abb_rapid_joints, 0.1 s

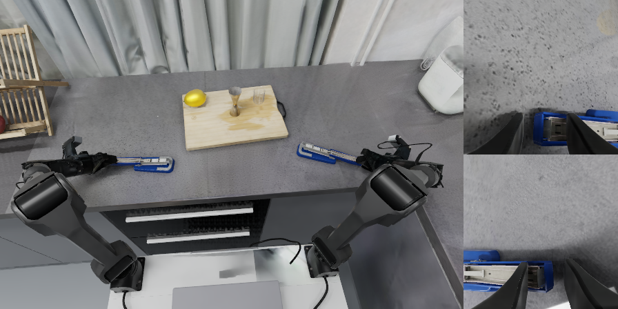R joints -64 95 -55 52 63 -59, 272 -482 22, 64 27 -72, -34 -75 -57, 31. L joints 42 98 -56 -59 65 68, 336 376 24, 55 -51 -66, -6 -81 58, 33. Camera -177 -13 781, 56 -3 -83, -7 -100 -1
T_ROB_R: MoveAbsJ [-63.6,94.6,-54.6,52.3,62.8,-58.7], vmax, fine, tool0;
T_ROB_R: g_MoveTo 30.7;
T_ROB_L: MoveAbsJ [42.3,97.6,-55.6,-59.4,64.7,68.2], vmax, fine, tool0;
T_ROB_L: g_MoveTo 32.9;

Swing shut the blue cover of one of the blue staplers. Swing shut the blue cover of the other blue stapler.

T_ROB_R: MoveAbsJ [-61.1,94.9,-55.4,50.9,63.3,-56.0], vmax, fine, tool0;
T_ROB_R: g_MoveTo 32.0;
T_ROB_L: MoveAbsJ [39.8,97.6,-57.0,-56.0,65.0,63.9], vmax, fine, tool0;
T_ROB_L: g_MoveTo 33.3;
